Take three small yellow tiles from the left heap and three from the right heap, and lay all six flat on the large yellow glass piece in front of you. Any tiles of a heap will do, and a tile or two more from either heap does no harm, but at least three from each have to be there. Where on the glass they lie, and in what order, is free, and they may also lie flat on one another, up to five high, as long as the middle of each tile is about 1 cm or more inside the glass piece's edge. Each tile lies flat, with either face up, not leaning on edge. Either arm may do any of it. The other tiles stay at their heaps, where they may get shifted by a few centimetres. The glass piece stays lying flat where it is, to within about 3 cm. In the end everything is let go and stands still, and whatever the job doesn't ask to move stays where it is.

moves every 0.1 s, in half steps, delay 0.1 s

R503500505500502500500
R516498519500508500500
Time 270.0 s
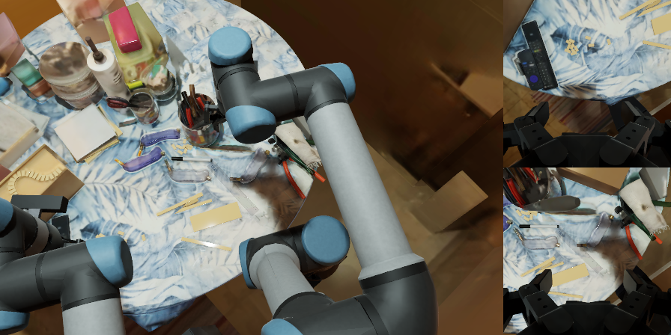C569 R488707352501600498600499495085 L399707278499600498600501497085

R536494541500518500500
R564492566500528500500
R596488591500542500500
R630486613500552500500
R666484625500564500500
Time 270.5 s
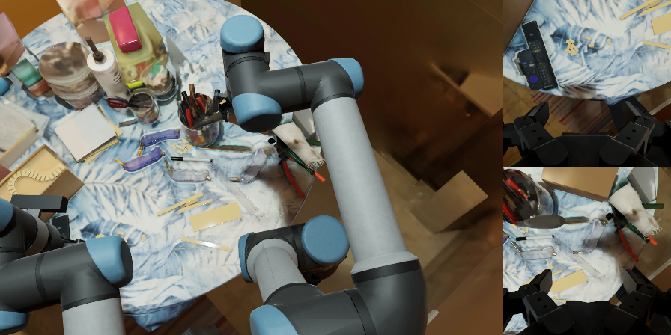C569 R497706361501600498598499482085 L399707278499600498600501497085

R704482628500572500500
R740480623502580501500
R694484591502564501500
R720484576502568501500
R742484559501572498500
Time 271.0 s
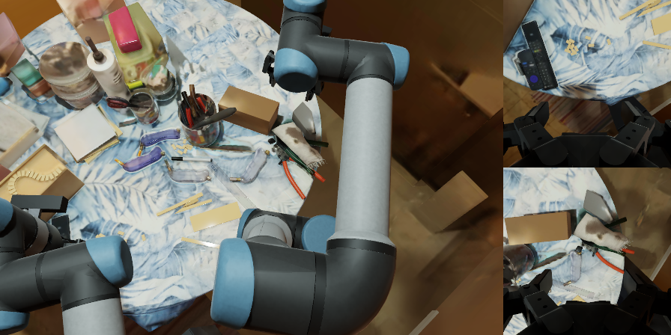C569 R527703379500600499585499448085 L399707278499600498600501497085

R697488541500556500500
R732486526500564500500
R758486504500570500500
R710490496500556500500
R735488476501564498500
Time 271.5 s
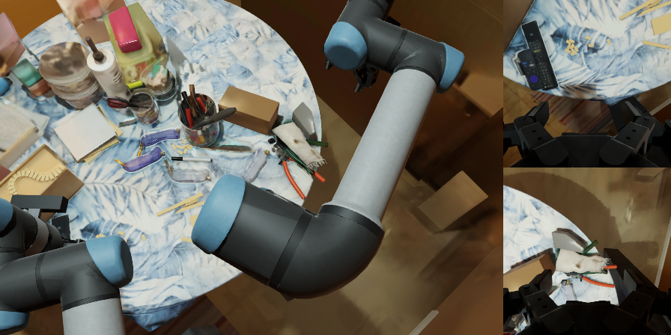C569 R561700384500600499563499422085 L399707278499600498600501497085

R749490451501568498500
R699492453500554500500
R713492431500558500500
R715492411500560500500
R720492392500562500500
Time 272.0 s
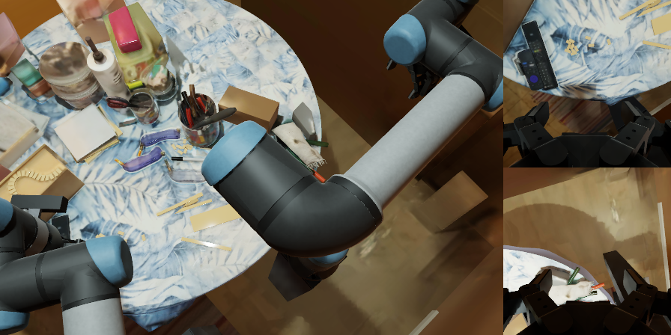C569 R594699377500600500536500407085 L399707278499600498600501497085

R710492380500562500500
R687494379500556500500
R650496391500546500500
R609498414500534500500
R570500444500522500500
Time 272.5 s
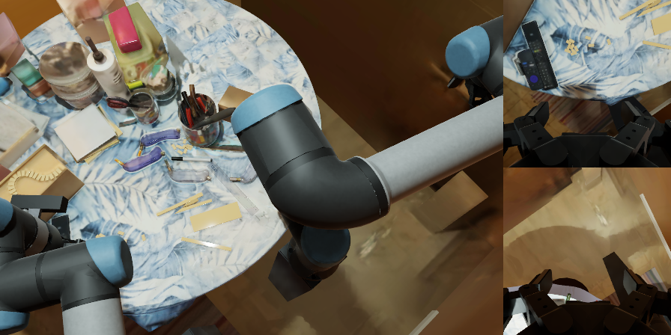C569 R622698361500600500508500400085 L399707278499600498600501497085

R540500466500512500500
R520500483500506500500
R511502491
R504502495
R503502497
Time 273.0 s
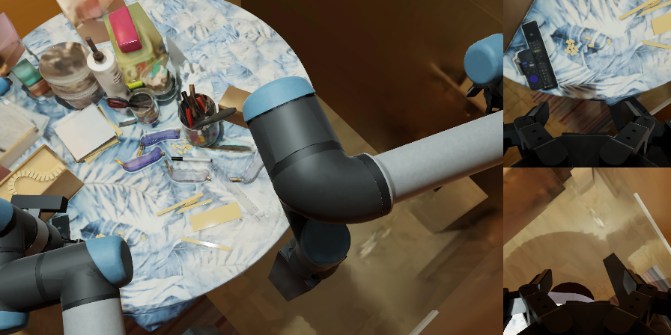C569 R627697357500600500503500400085 L399707278499600498600501497085

hold
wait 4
L502508507
L503532527500494500500
L508570555500488500500
L517614584500482500500
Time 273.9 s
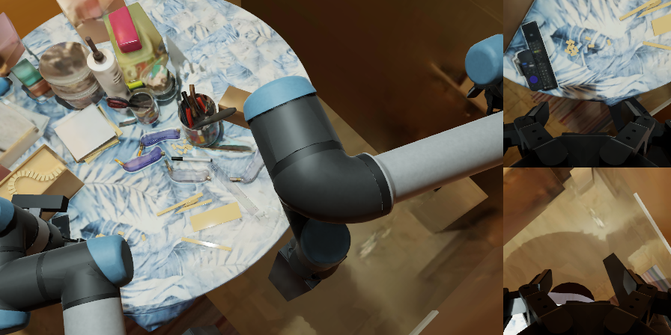C569 R627697356500600500503500400085 L399709280499600498600501498085

L528656606501474498500
L542692616501470498500
L556718609501466498500
L568732596501462498500
L556682564501472498500
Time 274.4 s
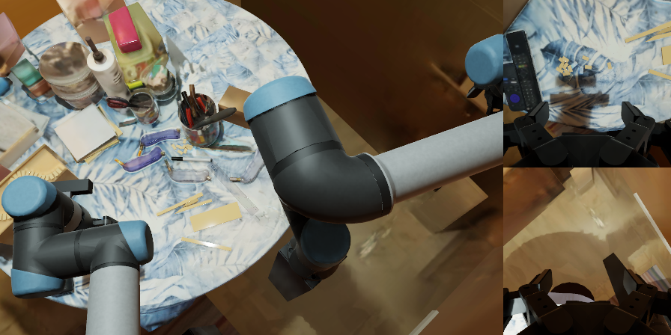C569 R627698356500600500503500400085 L404735296500600499599500513085

L560676547501472498500
L560666528501472498500
L561660515501472498500
L557642504500474500500
L544610498500480500500
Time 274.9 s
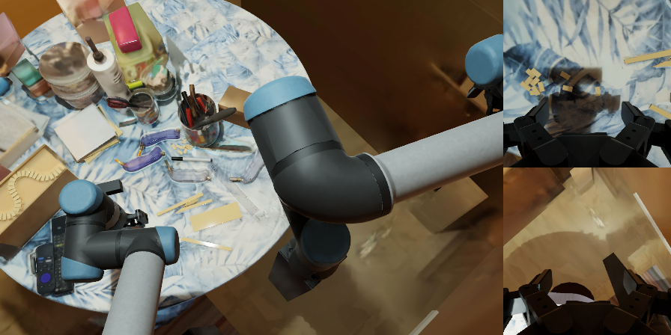C569 R627698356500600500503500400085 L413761302501600500596500528085

L531572495500488500500
L520542496500492500500
L510522498
L506512500
L503506500
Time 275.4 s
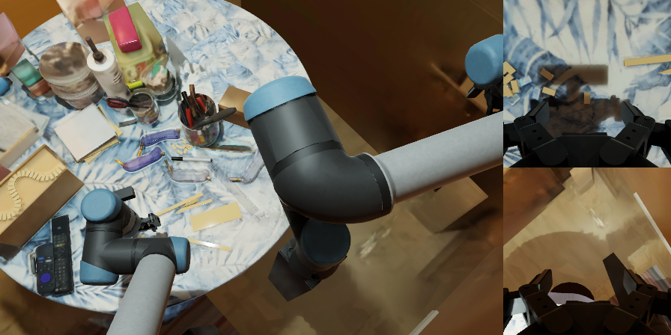C569 R627698356500600500503500400085 L417769302501600500594500534085

L501504498
hold
hold
hold
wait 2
L500506500500500500460
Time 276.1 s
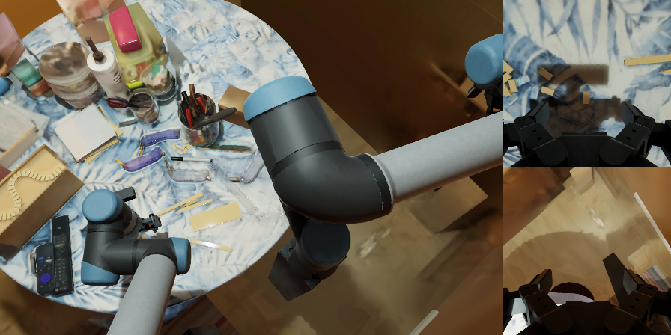C569 R627698356500600500503500400085 L417770302501600500594500534085

L501510498500502500460
L503514500500502500460
L504516498
L504516498498500499460
L503514500498500499460
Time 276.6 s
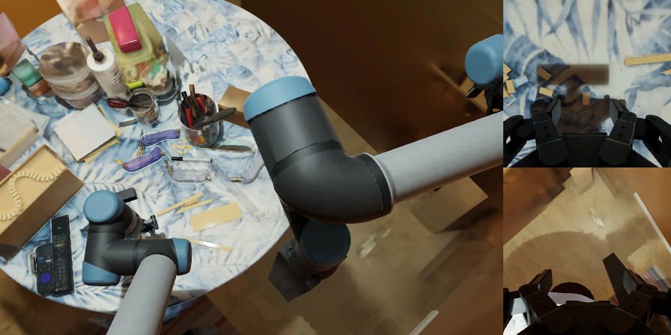C569 R627698356500600500503500400085 L417772301501600500594500533046

L501514498500500500471
L500512500500500500472
L500512500500500500482
L500512500
L500510500
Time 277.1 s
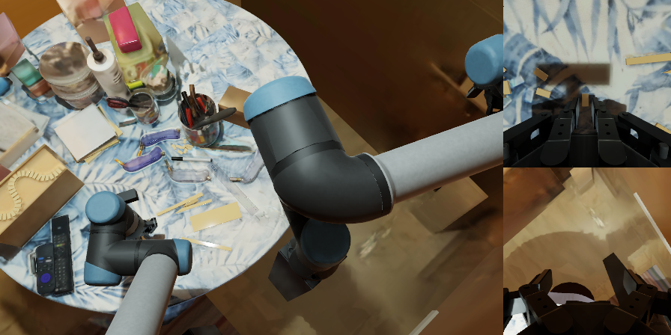C569 R627698356500600500503500400085 L417774301501600499594500533017

L500510500
L500508500
L500508500
L500508500
L500508500
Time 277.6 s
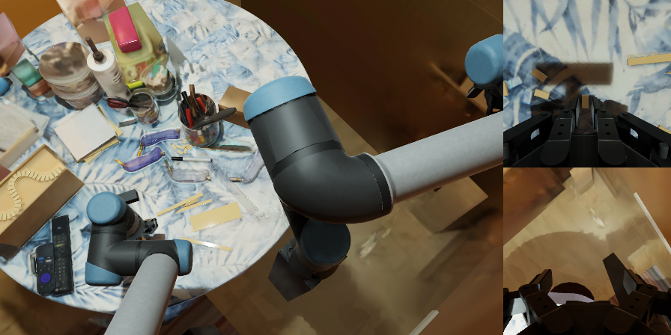C569 R627698356500600500503500400085 L417775301501600499594500533017

L500508500
L500508500
L500508500
L500508500
L500508500
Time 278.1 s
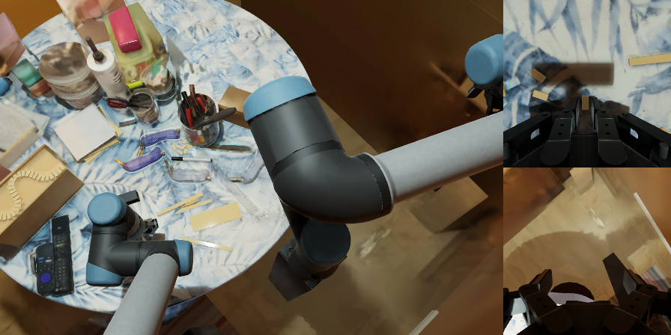C569 R627698356500600500503500400085 L417776301501600499594500533017

L500506500
L500504500
hold
hold
hold
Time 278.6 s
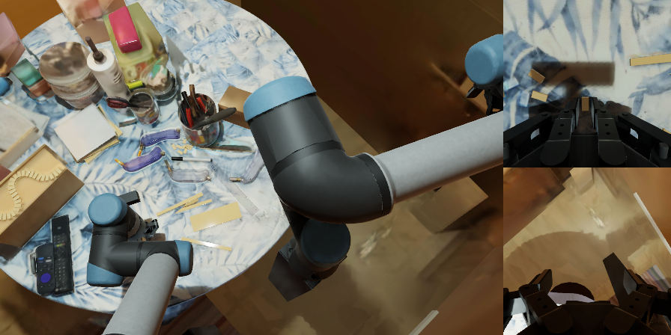C569 R627698356500600500503500400085 L417777301501600499594500533017

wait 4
L500500500500500500483
L500500500500500500483
L500500500500500500483
hold
L500500500500500500493
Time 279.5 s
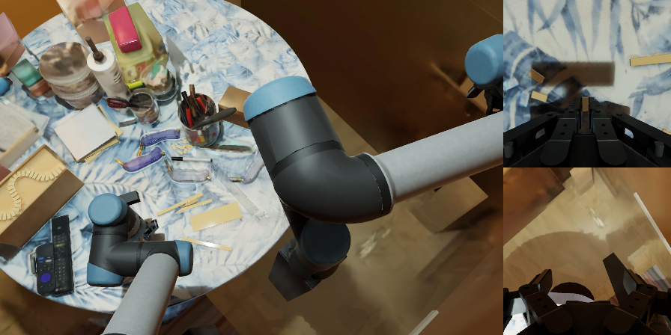C569 R627698356500600500503500400085 L417777301501600499594500533009

L500500500500500500492
L500500500500500500492
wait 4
L500492500
L500484500
L500476500
L500470503
L500466503
L499464504
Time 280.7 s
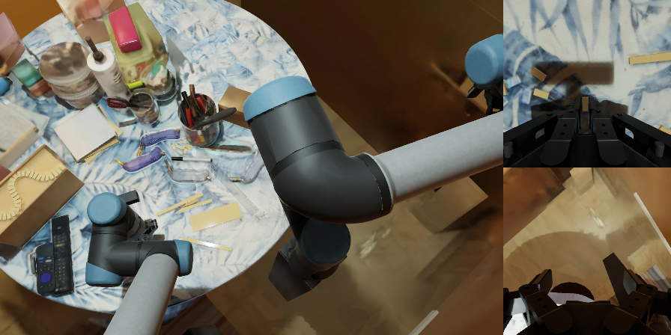C569 R627698356500600500503500400085 L417775301501600499594500533009

L499470504
L499478504
L500484503
L500490503
L500492503
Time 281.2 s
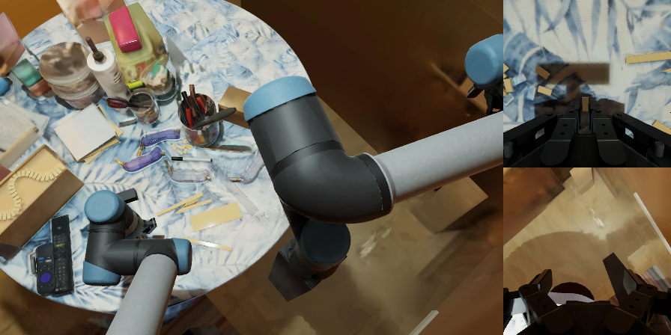C569 R627698356500600500503500400085 L417772301501600499594500533009

L500494503
L500494503
L500496503
hold
hold
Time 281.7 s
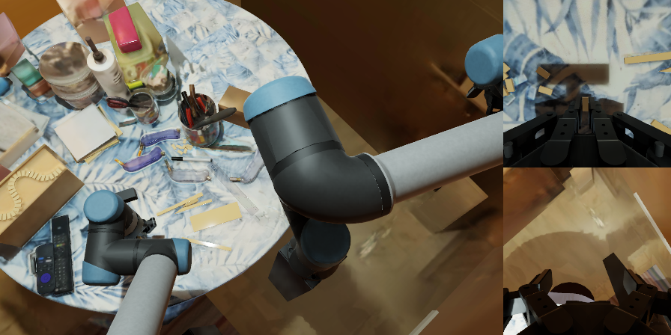C569 R627698356500600500503500400085 L417771301501600499594500533009

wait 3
L512502508500504500492
L545500531500514500492
L595498561500530500492
L655498589500546500492
L716498605500562500492
L683498585500552500492
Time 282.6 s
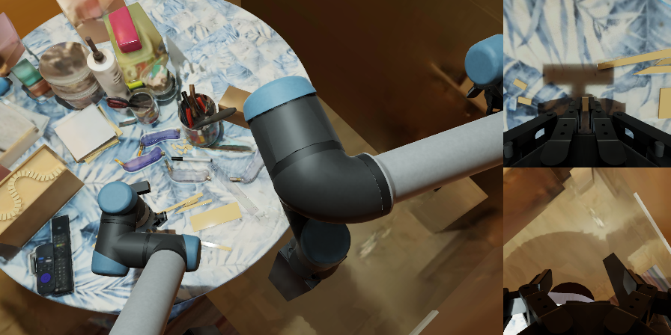C569 R627698356500600500503500400085 L430770310501600500598499520009

L718500578500558500492
L740502562500562500492
L760502548499566502492
L708504529499552502492
L690504513497546500492
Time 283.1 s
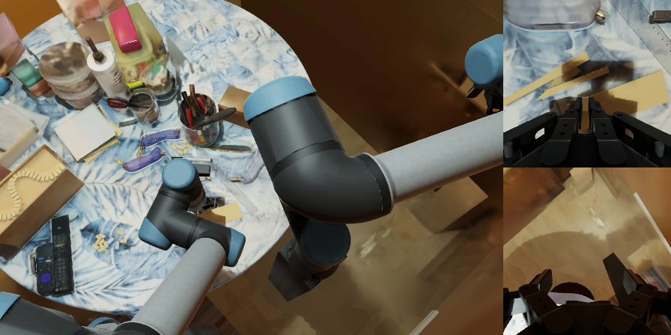C569 R627698356500600500503500400085 L465770321501600500599499488009

L643504502497534500492
L598504500497524500492
L561504497500514500492
L531504498500508500492
L515506497
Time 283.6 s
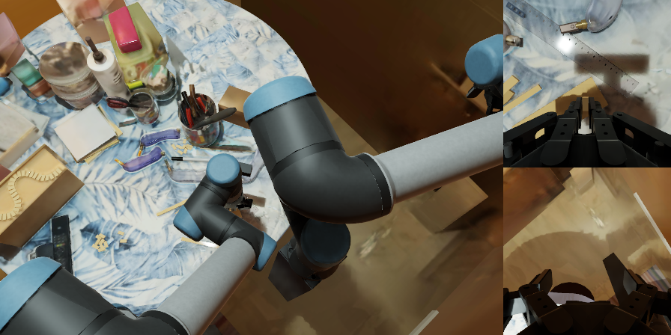C569 R627698356500600500503500400085 L482769321501600499597499474009

L506506500
L503506500
L500504500
hold
hold
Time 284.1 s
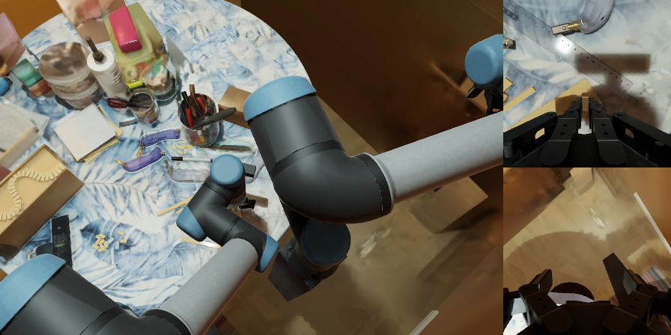C569 R627698356500600500503500400085 L483770321501600499596499473009

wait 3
L498506499
L498514499
L498522499
L498526499
L498528499
L498526499
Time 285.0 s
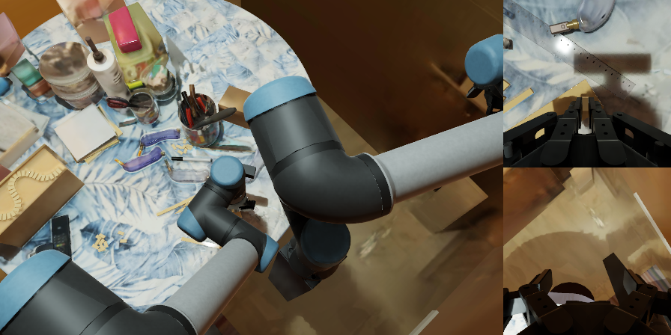C569 R627698356500600500503500400085 L483773321501600499596499473009

L498522499
L498518499
L498512499
L498508496499500502514
L498506496499500502507
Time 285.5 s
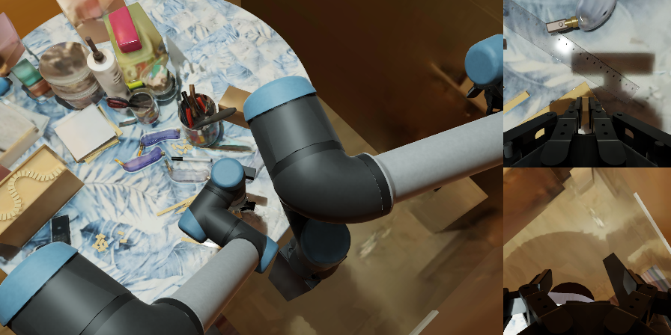C569 R627698356500600500503500400085 L483775321501600499596499473009

L498504496499500502507
L500502497499500502507
hold
hold
hold
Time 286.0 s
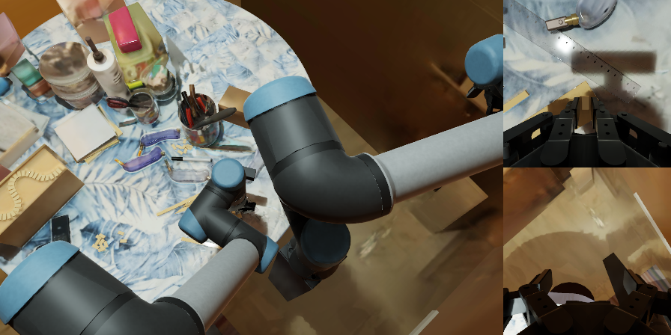C569 R627698356500600500503500400085 L483776321500600499596500473016

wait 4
L500492503
L500484503
L499478502501500498511
L499472502501500498511
L499468502501500498511
